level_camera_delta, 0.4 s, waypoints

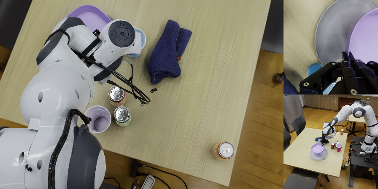R -128 1097 413, -24 94 24, -67 -34 67, 6. Camera 1222, 0 97 23, 100 0 0

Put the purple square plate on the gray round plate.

R500572503500500501494
